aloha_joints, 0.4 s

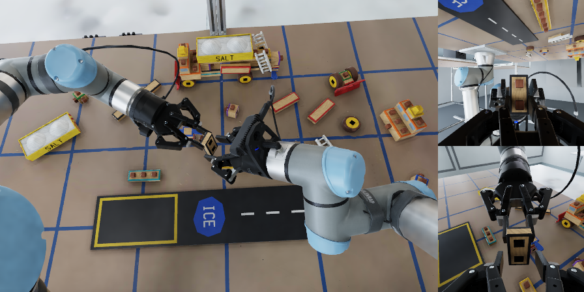R joints 99 -81 135 -189 -50 -35, 456 9 195, 41 71 -56, 87 -50 0, 51. L joints -88 -119 -88 -130 34 -19, 469 35 220, -48 -85 -20, 87 -50 1, 31. Camera 197 -27 807, 40 4 -92, -3 -100 -6
[-1.530, -2.081, -1.541, -2.272, 0.597, -0.325, 0.35, 1.732, -1.408, 2.364, -3.292, -0.876, -0.603, 0.58]

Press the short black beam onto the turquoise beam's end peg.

[-1.530, -2.081, -1.541, -2.275, 0.598, -0.324, 0.00, 1.682, -1.505, 2.404, -3.201, -0.842, -0.652, 0.58]
